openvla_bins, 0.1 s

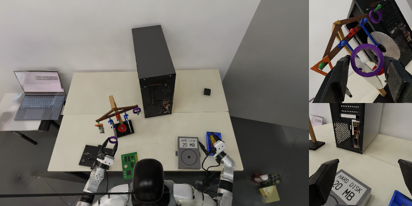R 282 196 1003, -52 -67 53, 85 -48 23, 81. L -214 198 932, 35 -89 29, 81 45 39, 43. Camera 1147, -3 -53 -85

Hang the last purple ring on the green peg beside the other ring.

128 128 128 128 128 128 255 136 124 128 135 129 126 0
